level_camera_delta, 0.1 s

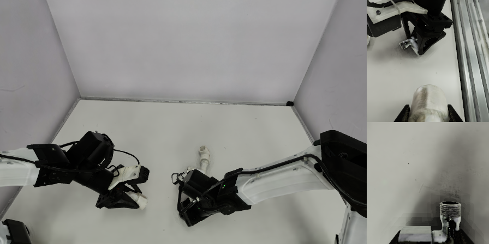R 32 664 331, -35 89 29, 82 14 55, 56. L -117 556 308, 72 70 -6, -4 -5 -100, 38. Camera 682, 1 66 75, 100 -2 0

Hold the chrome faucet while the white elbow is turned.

R499498499497500500460 L503499501499501498462
